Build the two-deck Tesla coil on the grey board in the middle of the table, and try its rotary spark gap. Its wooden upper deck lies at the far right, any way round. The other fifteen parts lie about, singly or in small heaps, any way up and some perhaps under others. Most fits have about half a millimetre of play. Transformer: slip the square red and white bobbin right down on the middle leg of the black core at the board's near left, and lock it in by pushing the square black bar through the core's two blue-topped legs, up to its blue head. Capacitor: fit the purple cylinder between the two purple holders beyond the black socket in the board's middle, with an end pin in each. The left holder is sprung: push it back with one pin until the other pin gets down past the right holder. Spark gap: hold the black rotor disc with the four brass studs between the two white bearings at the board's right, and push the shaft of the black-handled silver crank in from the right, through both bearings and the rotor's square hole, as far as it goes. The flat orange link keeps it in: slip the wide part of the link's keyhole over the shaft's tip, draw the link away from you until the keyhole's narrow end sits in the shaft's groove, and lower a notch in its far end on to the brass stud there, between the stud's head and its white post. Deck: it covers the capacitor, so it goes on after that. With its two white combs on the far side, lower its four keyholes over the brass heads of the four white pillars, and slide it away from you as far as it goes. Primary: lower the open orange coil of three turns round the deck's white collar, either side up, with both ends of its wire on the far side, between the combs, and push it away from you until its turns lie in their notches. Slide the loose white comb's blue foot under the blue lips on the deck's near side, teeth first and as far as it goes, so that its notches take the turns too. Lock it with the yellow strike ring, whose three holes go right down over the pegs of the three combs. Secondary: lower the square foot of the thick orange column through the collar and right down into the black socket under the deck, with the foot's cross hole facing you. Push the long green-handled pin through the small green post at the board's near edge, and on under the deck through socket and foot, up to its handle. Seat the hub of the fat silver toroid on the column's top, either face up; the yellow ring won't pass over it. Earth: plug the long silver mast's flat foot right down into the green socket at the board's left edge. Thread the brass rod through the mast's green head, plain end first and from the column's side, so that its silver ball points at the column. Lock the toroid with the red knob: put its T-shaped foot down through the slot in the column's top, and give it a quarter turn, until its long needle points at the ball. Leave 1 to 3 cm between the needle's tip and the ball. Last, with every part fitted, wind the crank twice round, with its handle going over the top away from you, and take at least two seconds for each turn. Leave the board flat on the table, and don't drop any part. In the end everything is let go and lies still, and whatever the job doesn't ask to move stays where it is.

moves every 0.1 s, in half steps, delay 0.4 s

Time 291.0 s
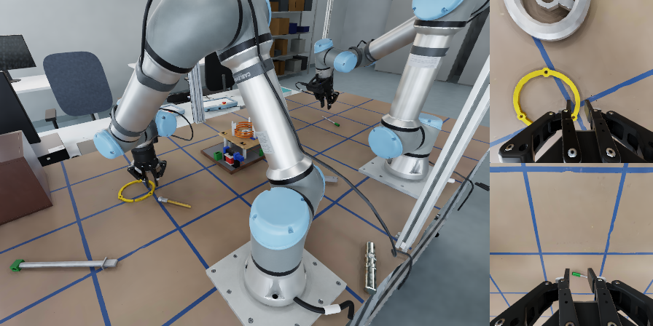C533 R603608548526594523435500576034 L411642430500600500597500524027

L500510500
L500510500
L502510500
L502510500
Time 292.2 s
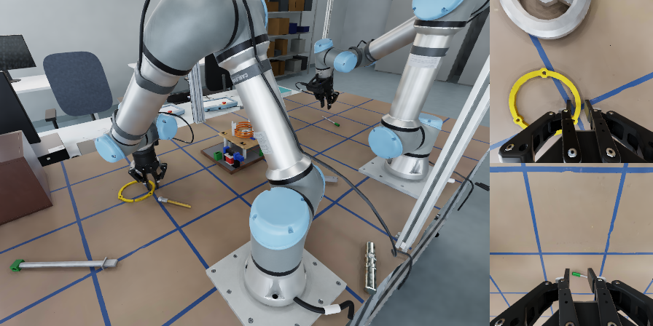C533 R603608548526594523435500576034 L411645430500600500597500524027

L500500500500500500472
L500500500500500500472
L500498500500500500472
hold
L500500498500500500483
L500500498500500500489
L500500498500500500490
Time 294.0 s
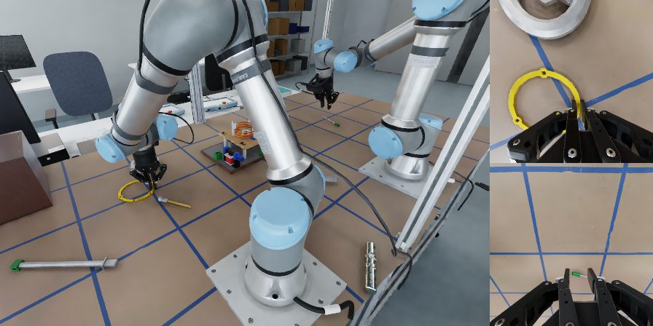C533 R603608548526594523435500576034 L411645430500600500597500524010

L498454502
L498464502
L498476500
L498484500
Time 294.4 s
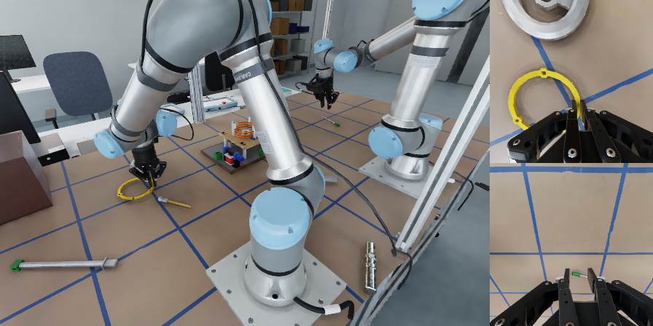C533 R603608548526594523435500576034 L411640430500600500597500524010

L498490500
L498492502
L498494502
L498496502
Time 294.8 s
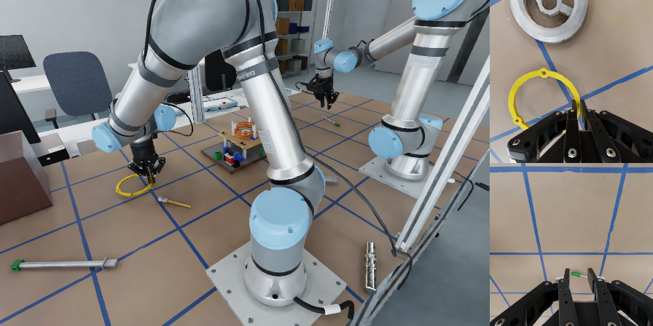C533 R603608548526594523435500576034 L411637430500600500597500524010

hold
hold
hold
hold
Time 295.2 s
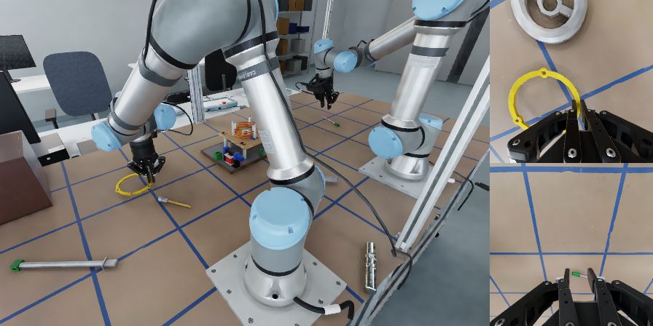C533 R603608548526594523435500576034 L411636430500600500597500524010

hold
L508496514500502500490
L529480554500508500490
L563456613500516500490
L611426681500528500490
L601434659500524500490
L650410700500532500490
L621430650500524500490
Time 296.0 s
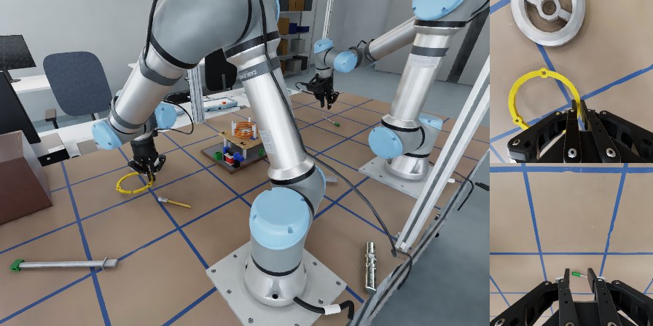C533 R603608548526594523435500576034 L413635434500600500598500522010

L681404688500532500490
L645424640500524500490
L712398673500532500490
L669420631500524500490
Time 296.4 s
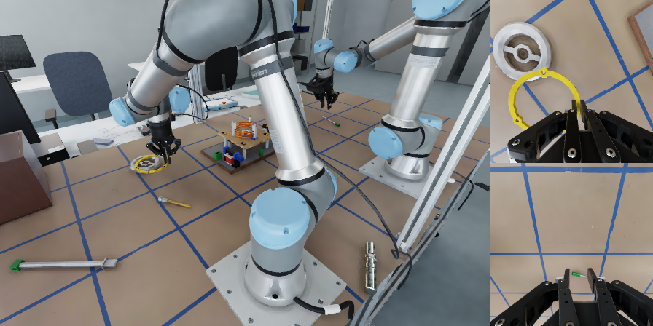C533 R603608548526594523435500576034 L427626455500600500599500510010

L737394651500532500490
L687416611500526500490
L746394620500532502490
L692418586500524502490
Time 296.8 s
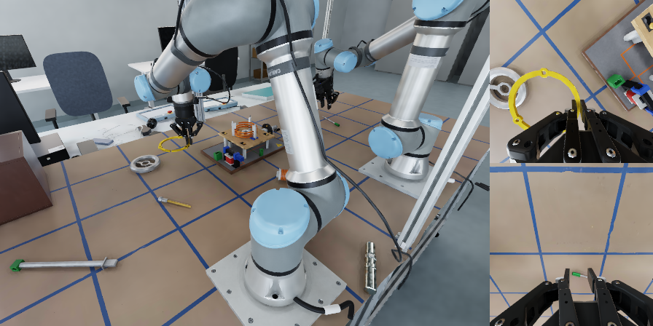C533 R603608548526594523435500576034 L448615475500600500600500499010

L740400587500530502490
L683426558500522500490
L712414553500524500490
L710416540500524500490
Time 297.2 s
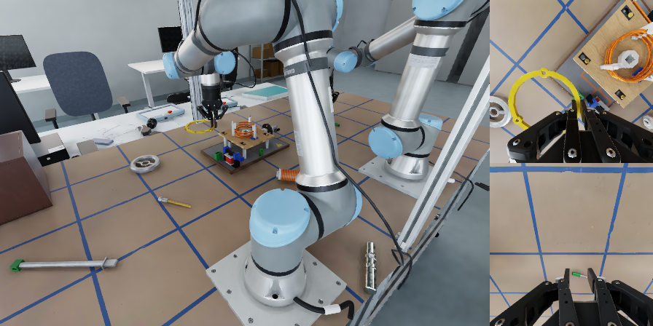C533 R603608548526594523435500576034 L473604490500600500599500487010

L686426530500520500490
L635446519500516500490
L584466509500510500490
L544482504
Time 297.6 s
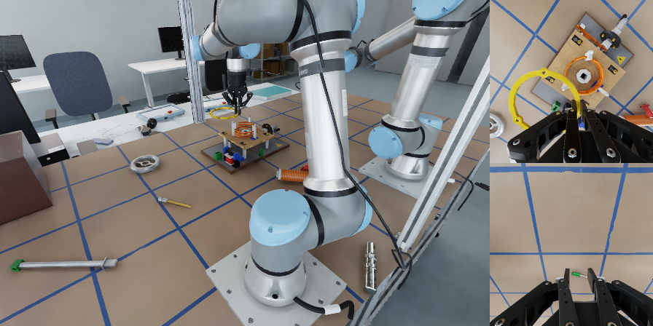C533 R603608548526594523435500576034 L498594498499600500597501477010

L520492502
L510496502
hold
hold
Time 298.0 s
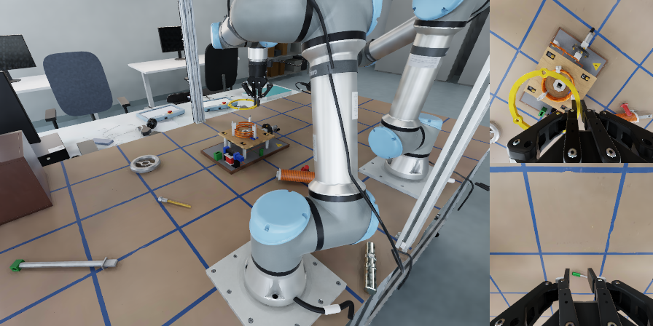C533 R603608548526594523435500576034 L514588500500600500596501470010

hold
L496502499
L496504499
L496504499
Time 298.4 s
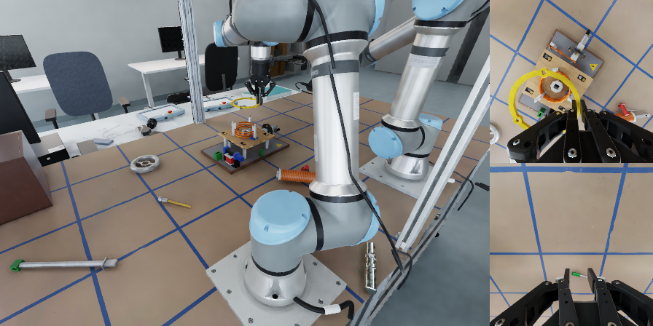C533 R603608548526594523435500576034 L515587500500600500595501470010

L496502499
L496502499
hold
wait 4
L502512500
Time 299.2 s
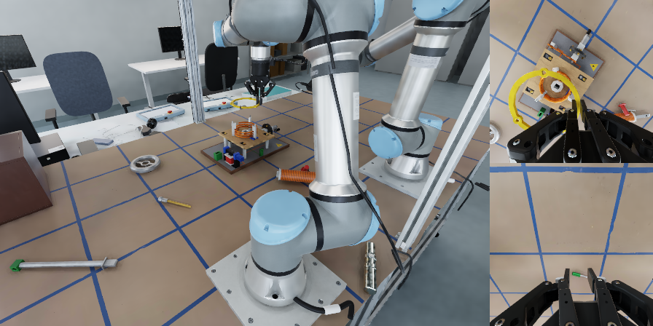C533 R603608548526594523435500576034 L515587500499600500595501470010

L502524500
L502536500
L502534500
L502538500
L502540500
L502542500
L502544500
L502542500
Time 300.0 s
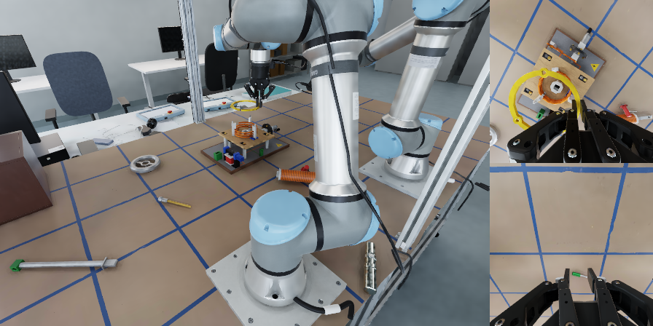C533 R603608548526594523435500576034 L515591500499600500595501470010

L500540500
L500536500
L500534500
L500532500
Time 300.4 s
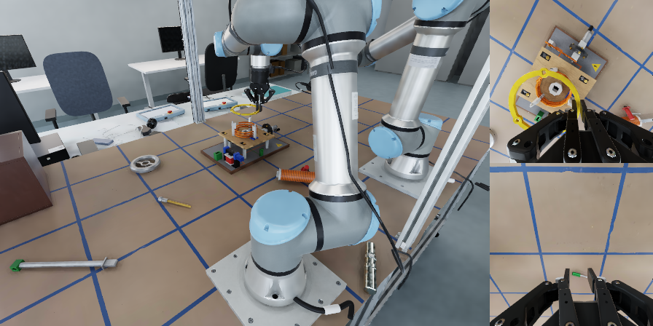C533 R603608548526594523435500576034 L515596500499600500595501470010

L500524500
L500522500
L500520498
L500520498
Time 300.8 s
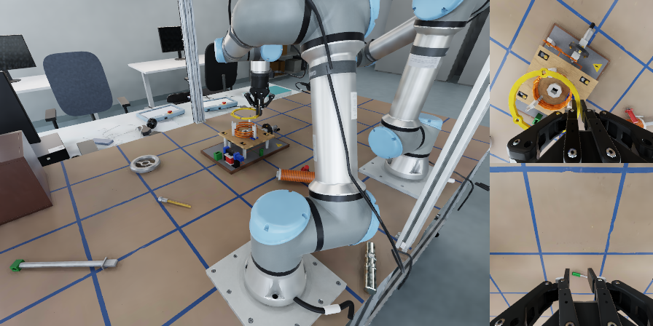C533 R603608548526594523435500576034 L515600500499600500595501470010

L500516500
L500516500
L500514500
L500512500
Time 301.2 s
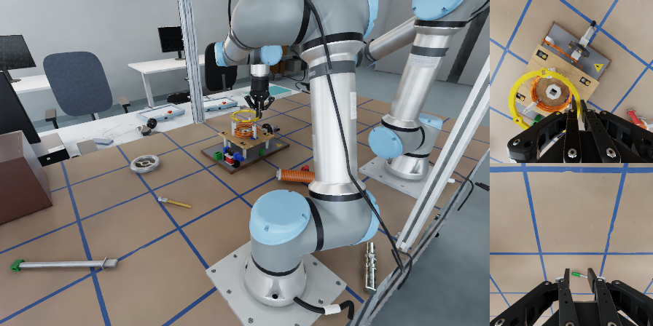C533 R603608548526594523435500576034 L515602500499600500595501470010

L500512500
L500512500
L500510500
L500510500
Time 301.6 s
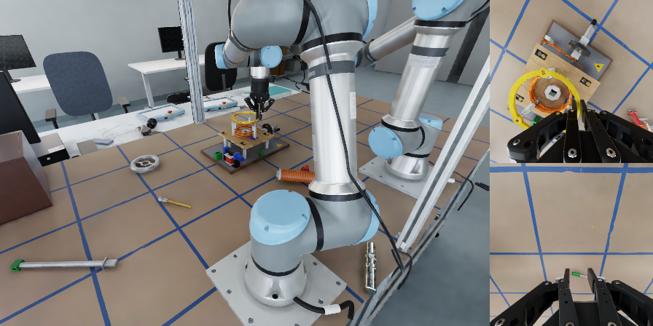C533 R603608548526594523435500576034 L515604500499600500595501470010

L500510500
L500508500
L500508500
L500508500
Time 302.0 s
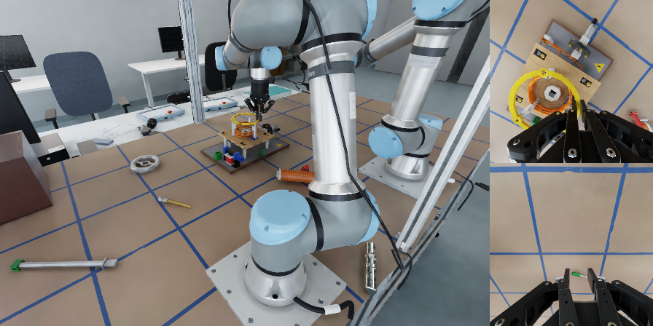C533 R603608548526594523435500576034 L515605500499600500595501470010

L500506500
L500506500
L500506500
L500506500
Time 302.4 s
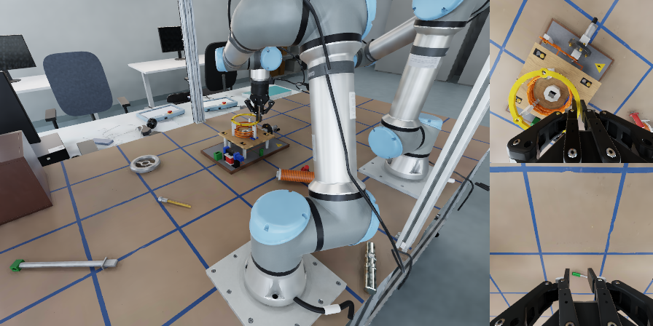C533 R603608548526594523435500576034 L515606500499600500595501470010

L500508500
L500508500
L500508500
L500508500
